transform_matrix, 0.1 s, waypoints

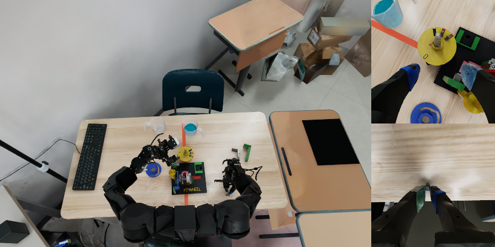R 183 -231 12, -47 4 -88, -8 -100 -1, 6. L 364 42 156, 29 -58 -76, -90 -45 0, 55. Camera -87 -10 1242, 50 0 -87, -3 -100 -2
right matrix: 0.881 -0.077 -0.467 0.183 -0.065 -0.997 0.042 -0.231 -0.469 -0.007 -0.883 0.012; gripper: 0.006
left matrix: 0.338 -0.895 0.290 0.364 -0.679 -0.445 -0.584 0.042 0.652 0.000 -0.758 0.156; gripper: 0.055

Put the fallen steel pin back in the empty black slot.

right matrix: 0.877 -0.078 -0.473 0.182 -0.067 -0.997 0.040 -0.231 -0.475 -0.003 -0.880 0.012; gripper: 0.000
left matrix: 0.345 -0.895 0.281 0.364 -0.686 -0.445 -0.576 0.042 0.641 0.006 -0.768 0.156; gripper: 0.056
